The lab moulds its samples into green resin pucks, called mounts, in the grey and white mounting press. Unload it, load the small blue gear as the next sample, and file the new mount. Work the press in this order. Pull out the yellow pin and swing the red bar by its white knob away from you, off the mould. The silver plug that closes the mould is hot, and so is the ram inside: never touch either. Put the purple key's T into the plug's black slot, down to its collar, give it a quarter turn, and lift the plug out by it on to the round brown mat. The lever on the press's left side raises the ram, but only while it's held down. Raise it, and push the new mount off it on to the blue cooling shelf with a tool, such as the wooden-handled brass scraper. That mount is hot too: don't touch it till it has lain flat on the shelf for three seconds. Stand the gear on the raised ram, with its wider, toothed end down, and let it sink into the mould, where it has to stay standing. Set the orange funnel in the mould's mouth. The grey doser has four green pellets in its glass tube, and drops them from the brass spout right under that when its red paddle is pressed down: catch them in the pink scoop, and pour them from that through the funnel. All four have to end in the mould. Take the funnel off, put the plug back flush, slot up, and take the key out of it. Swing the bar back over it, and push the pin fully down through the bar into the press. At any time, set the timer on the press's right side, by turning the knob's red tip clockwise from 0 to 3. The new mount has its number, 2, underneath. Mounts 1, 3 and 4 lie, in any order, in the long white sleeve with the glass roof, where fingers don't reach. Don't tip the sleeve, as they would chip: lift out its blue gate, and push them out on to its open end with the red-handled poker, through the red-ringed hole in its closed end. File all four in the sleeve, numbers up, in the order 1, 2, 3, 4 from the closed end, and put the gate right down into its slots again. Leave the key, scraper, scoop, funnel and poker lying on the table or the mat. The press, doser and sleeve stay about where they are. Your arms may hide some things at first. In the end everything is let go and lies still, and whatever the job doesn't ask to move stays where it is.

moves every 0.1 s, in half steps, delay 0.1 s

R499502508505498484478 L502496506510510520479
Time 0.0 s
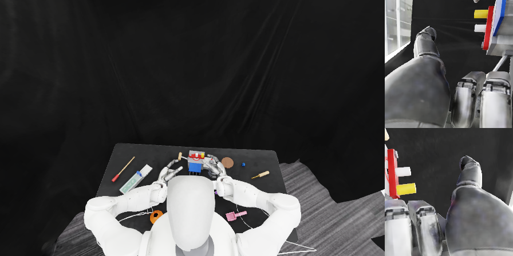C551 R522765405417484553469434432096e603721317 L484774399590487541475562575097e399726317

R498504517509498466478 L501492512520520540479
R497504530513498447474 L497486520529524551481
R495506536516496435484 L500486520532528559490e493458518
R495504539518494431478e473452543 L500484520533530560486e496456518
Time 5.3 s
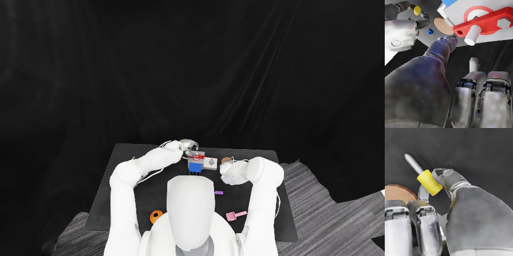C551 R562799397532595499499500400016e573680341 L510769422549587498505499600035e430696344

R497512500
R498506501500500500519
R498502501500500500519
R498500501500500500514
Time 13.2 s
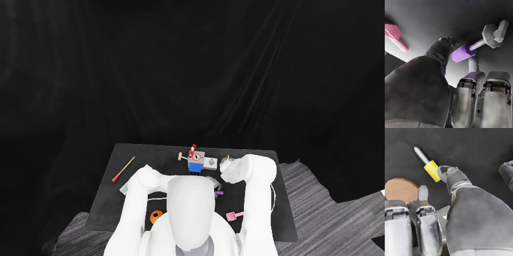C551 R561792397532595500499500400030e565673340 L542801369537592486536500593029e447710344

L500502500500500500487
L500500500500500500491
L500500500500500500491
L500502500500500500494e490512497
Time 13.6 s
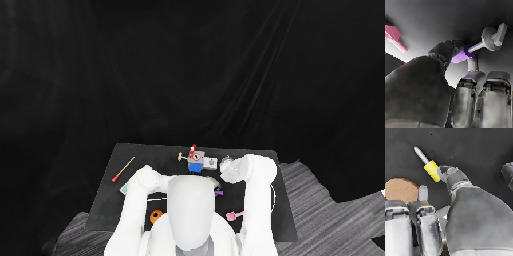C551 R561792397532595500499500400030e565673340 L542801369537592486536500593016e446711344

L500500500500500500494e490512497
L498502501501500502494
hold
hold
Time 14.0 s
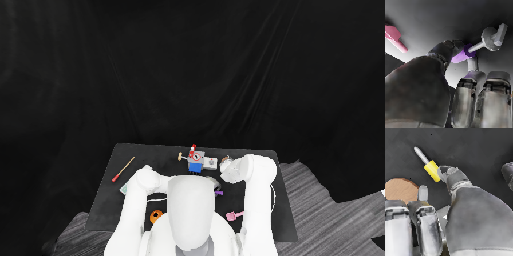C551 R561792397532595500499500400030e565673340 L542801369537592486536500593016e445712343

hold
hold
hold
hold
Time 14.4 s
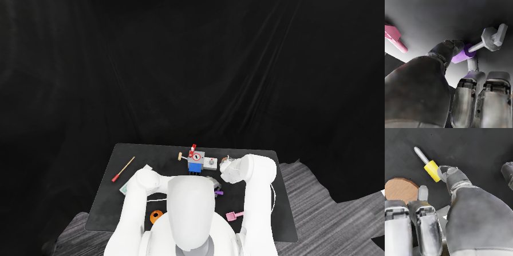C551 R561792397532595500499500400030e567670338 L542801369537592486536500593016e444711344

R527460487510488510500 L500468500
R553420474522476519500 L500436500
R545398466528470527500 L491416514485506487490
R525388461530464530500 L481410525469512473490
R500386457533462533500e563432421 L471400535462514466490
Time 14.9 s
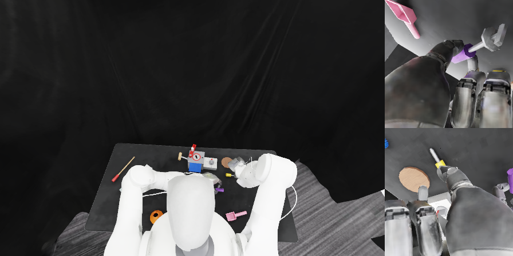C551 R569775392515597521517518403030e577659330 L541788369542588477540505592016e439706344

R479390456534460535500 L471394535458516462490
R453400458535460533500 L471392537457516460490
R434410460534462532500e575492427 L471394535458516462490
R421426465529466528500e595516427 L473394533458516462490
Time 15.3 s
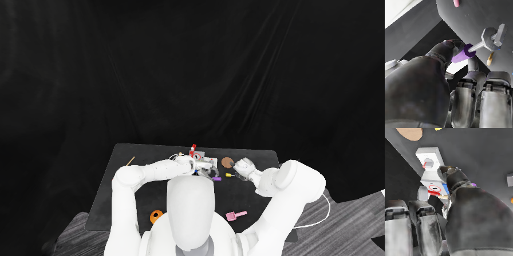C551 R559750381477586546539551423030e590649315 L535762377560556443556521580016e431705343

R413436471526472528500 L475392534455518461490
R415456477520478523500 L488438517476510478490
R419472483515482516500e554550482 L500486503495502494490e499520496
R456488491508490507500e542538483 Le496520495
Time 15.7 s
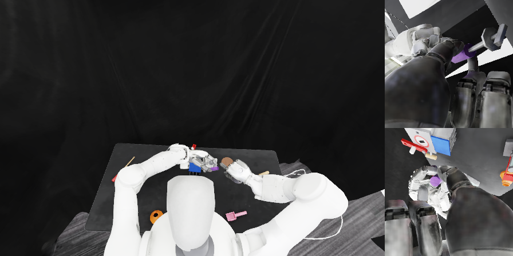C551 R541740376455573552542569440030e602654307 L532749381563534430566525571016e432707343

R492496499
hold
hold
hold
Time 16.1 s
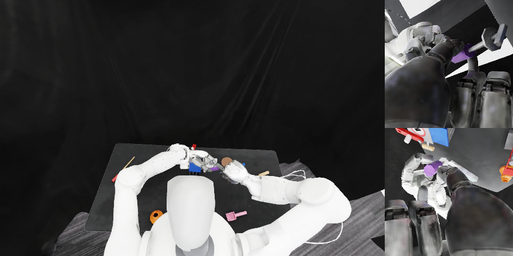C551 R540739376454572552542569441030e606657305 L532749381563533430566525571016e432709343

hold
hold
hold
R490514510500504500500
R481528522
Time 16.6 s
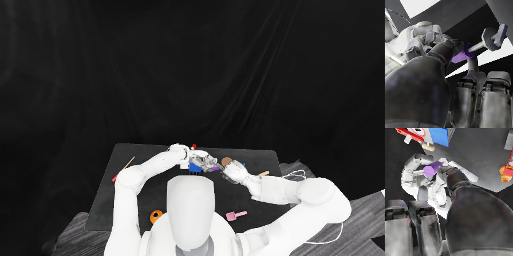C551 R539740377455572553541570441030e607659306 L532749381563533430566525571016e432709343

R481530522e521552517
R483526518e528556507
R493514508498502501476
R498504501498502501476
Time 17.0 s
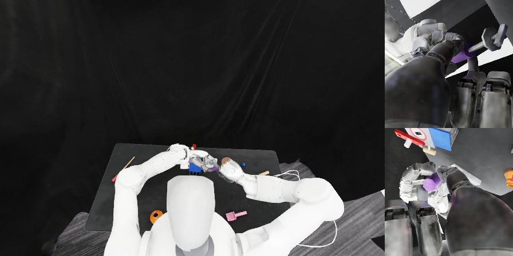C551 R536745380455572553540569440023e609667309 L532749381563533430566525571016e432709343

R500500500500500500494e516518488
R500500500500500500494e516518488
R500500500500500500494
hold
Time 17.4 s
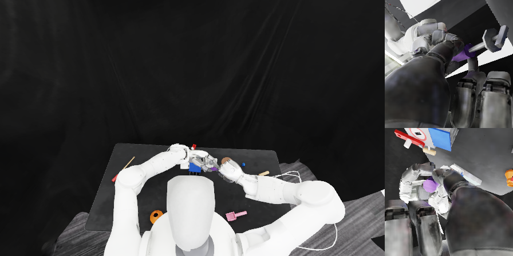C551 R536745380455572553540569440016e611669308 L532749381563533430566525571016e432709343

hold
hold
L500500500500500500521
L500500500500500500521
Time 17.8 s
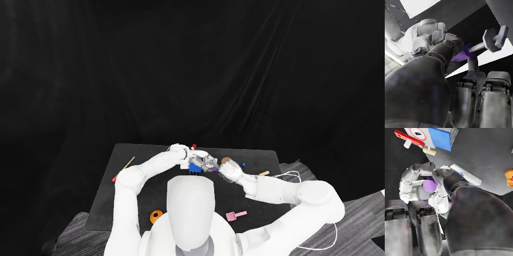C551 R536745380455572553540569440016e611669308 L532749381563533430566525571017e432709343

L500500500500500500515
hold
hold
hold
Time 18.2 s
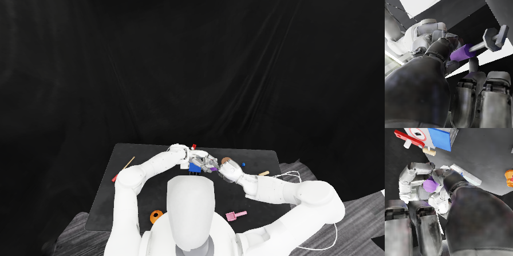C551 R536745380455572553540569440016e612670307 L532749381563533430566525571032e432708343

hold
L477488525
L455476550
Re523530480 L445498557514492515491
Re529538475 L443526554526486531491
L433542561536480541491e456482491
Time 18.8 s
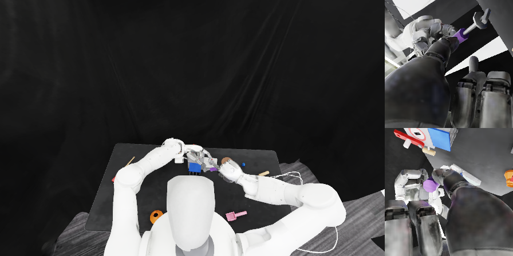C551 R536745380455572553540569440016e613672307 L520749393562547437559525577025e429705342

L430552563542478546495e454482490
R474508542489514476490e475492534 L425554567544476547493
R447516583475528451490e426464584 L425554567544476547500
R435516593473530445490 L425554567544476547495
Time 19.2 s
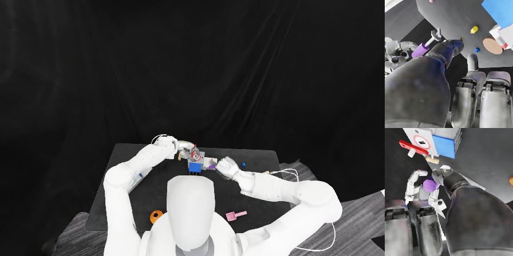C551 R532747387470580551543560432016e608670312 L507760405550579464540516590015e422701341

R434516591473530445490 L427554566544476547500
R431516591470530445490 L432550562541478544500
R431518588469530446490 L438548557537480542500
R435520583470528450490 L444544552535480539500
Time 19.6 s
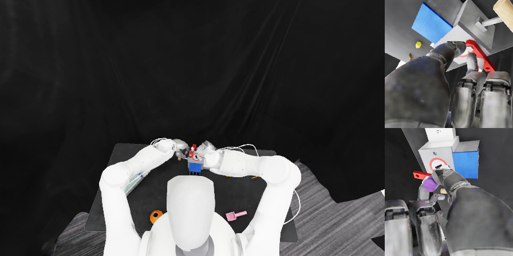C551 R518751411524591532540521411016e573664333 L489773421517598503519494598010e421698341

R438518577472526453490 L448542547532482536500
R463532541481516472490 L473524523517492519500
R485548507490506493490 L496506505504498505500
R503532498493504500490e510536513
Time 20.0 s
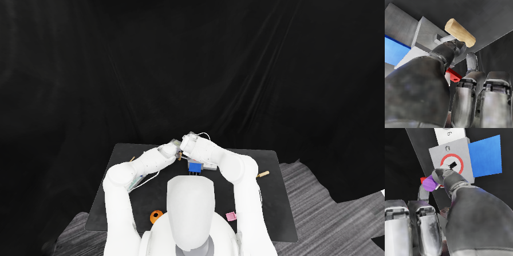C551 R509755422548586519533503405016e547672341 L482778427501598517513483598010e423699341

R505514494494504502490e519522508
R511506494494504502490
R508506494492502503490
R508506494492502503490
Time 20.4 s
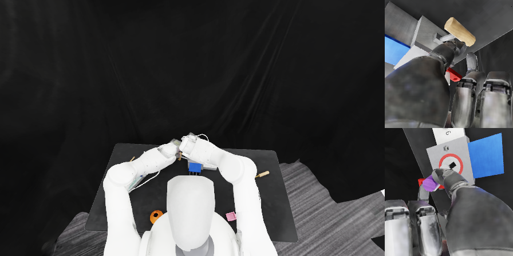C551 R509757422548586518532502405016e548676342 L482778427501598517513483598010e423699342

R508506494494502502490
R505506496
R503504498
hold
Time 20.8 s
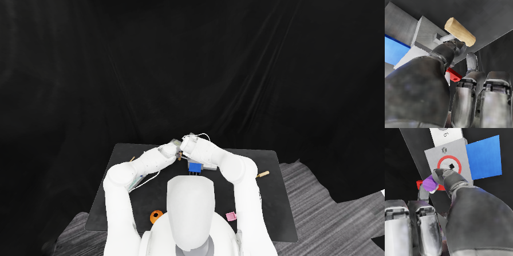C551 R510758422547587516531500405016e548676342 L482778427501598517513483598010e423699341

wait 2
L497500500
R500504500 L494500499
R500504500 L493500500
R500504500e516518505 L493498500
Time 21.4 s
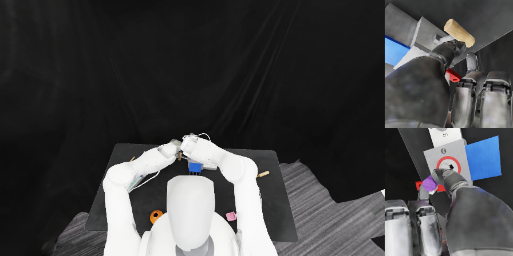C551 R510758421547587516531500405016e549677342 L482778427501599517513483598010e423699341

R498504501500500503490e519520505 L494498499
R500504500 L496500501
R500502500 L496500501
R500504500 L493500500
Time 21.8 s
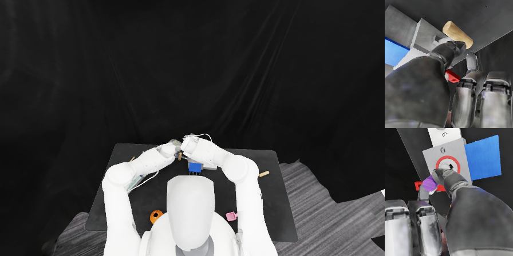C551 R510759421546587515531500405016e551680343 L481778427501599517512483598010e422698341

R498504501 L493500500
R498504501e514518505 L496498501
R497504500500500503490e516520505 L496498501
R502504499 L496498501
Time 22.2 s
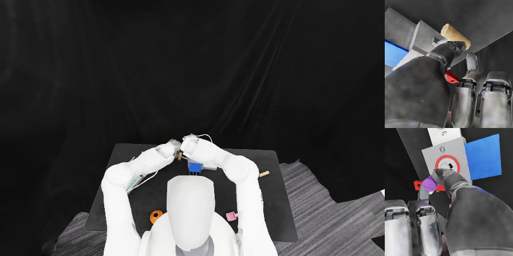C551 R509760422546587515531500405016e552681343 L479778427501599517512483598010e421698341

R500504500
R500506500
R500506500
R498506501
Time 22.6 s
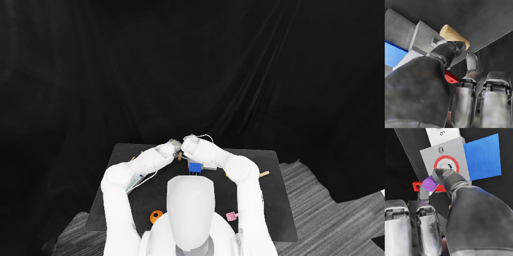C551 R510761421545588515531500405016e553683344 L479778427501599517512483598010e421698341

R498506501e508518504
R498506501e510520503
R503508500
R500506500
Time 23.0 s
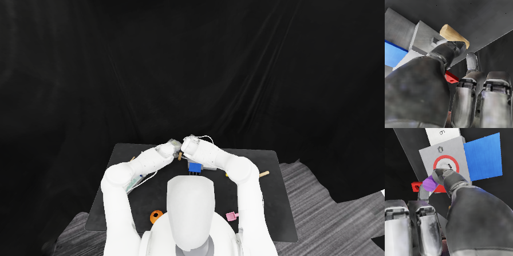C551 R509762421545588515531500405016e554685344 L479778427501598517513483598010e421698341

R500506500
R500506500
R500506500
R498506501e506516501
